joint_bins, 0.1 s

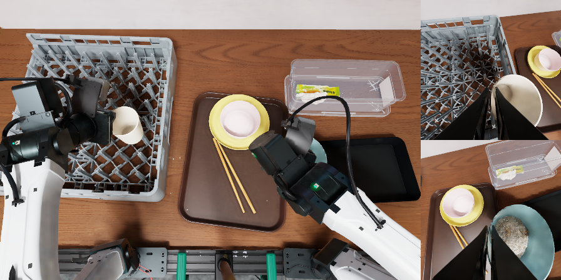R joints 42 69 50 -45 33 50, 265 -140 165, 63 -16 -76, -28 -96 -3, 6. L joints 14 72 61 -45 22 21, 327 272 215, 60 -21 -77, -24 -97 7, 9. Camera 63 34 791, 34 1 -94, 0 -100 -1

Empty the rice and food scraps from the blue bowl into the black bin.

111 120 126 131 112 119 0 128 128 128 128 128 128 0
